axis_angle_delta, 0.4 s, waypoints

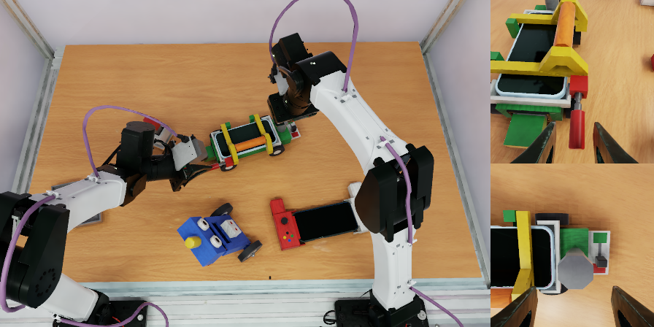R 448 -110 128, 24 9 -97, 32 -95 -1, 52. L 340 86 84, 30 -80 -52, -93 -36 0, 27. Camera 0 -3 863, 40 -1 -92, -1 -100 1

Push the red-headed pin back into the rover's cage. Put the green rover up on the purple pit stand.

right position: 0.8 0.0 -2.4; rotation: -0.72 0.12 -0.69 0.8; gripper: 5.2
left position: -0.2 -0.5 -1.8; rotation: -0.56 0.00 -0.83 1.8; gripper: 2.6
